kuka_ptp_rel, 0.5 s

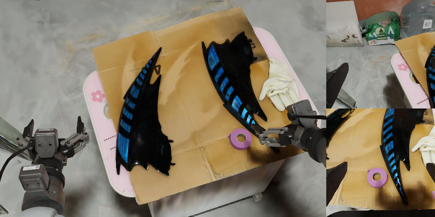R joints -96 46 46 127 59 -42 15, 427 -322 188, 73 9 -68, 7 -100 -5, 100. L joints 66 -73 -19 -110 -16 31 -1, 579 147 214, 90 -22 -36, -24 -97 -2, 100. Camera 111 56 1039, 44 -16 -88, -33 -94 0

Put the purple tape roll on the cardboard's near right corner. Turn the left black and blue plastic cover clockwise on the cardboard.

R: PTP_REL {A1 9.51, A2 -2.96, A3 -11.95, A4 -0.44, A5 15.10, A6 0.84, A7 22.35}
L: PTP_REL {A1 -9.38, A2 0.50, A3 7.90, A4 6.59, A5 -3.24, A6 4.80, A7 -1.30}
